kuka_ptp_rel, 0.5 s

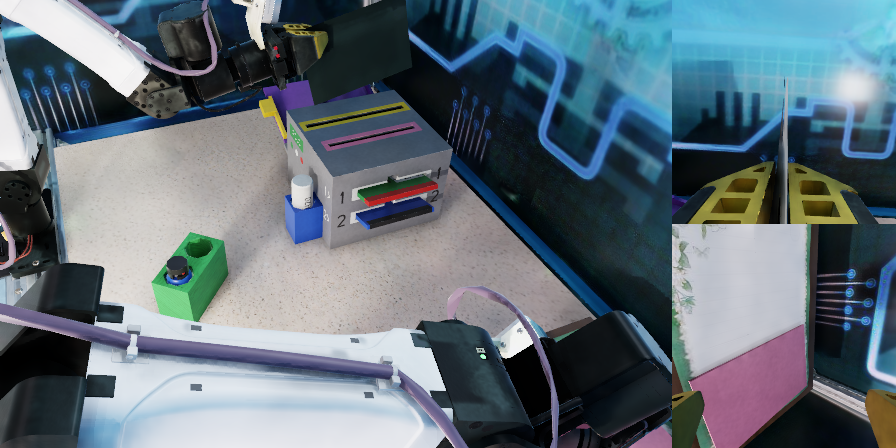R joints -14 102 83 -26 -14 -97, 491 -384 185, 73 7 -68, 68 -3 73, 91. L joints -14 92 47 57 -14 -1, 475 225 298, 98 -1 20, -2 -100 6, 5. Camera 160 -514 658, 32 67 -67, 91 -41 3

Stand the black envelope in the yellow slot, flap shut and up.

R: PTP_REL {A1 -2.58, A2 3.00, A3 4.01, A4 -5.67, A5 3.52, A6 -0.79}
R: GRIP(91.8)
L: PTP_REL {A1 0.02, A2 0.12, A3 0.11, A4 -0.10, A5 0.05, A6 0.10}
L: GRIP(0.0)
